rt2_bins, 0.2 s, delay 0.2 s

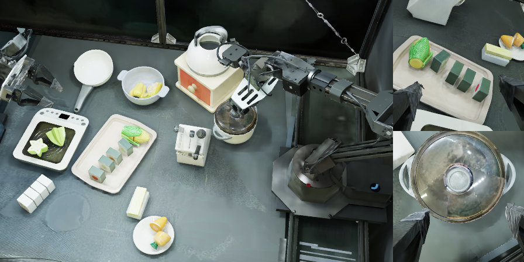R 138 -276 141, 20 26 -94, 82 -58 1, 63. L 54 194 190, -10 -93 -35, -94 -3 34, 63. Camera -675 -269 1219, 55 8 -83, 15 -99 0

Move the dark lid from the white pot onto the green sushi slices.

0 128 128 128 128 128 128 0 128 128 128 128 128 128 2
